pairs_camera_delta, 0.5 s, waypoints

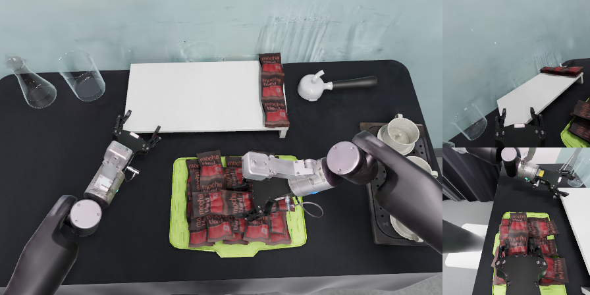R 45 115 786, -73 33 60, -4 -89 45, 56. L -189 -56 866, 35 -79 51, 87 48 15, 69. Camera 862, -2 -44 -90

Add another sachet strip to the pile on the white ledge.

R: position x=+30 y=-103 z=+21 rotation rx=+1.7 ry=+16.7 rz=+34.8 grip=-41
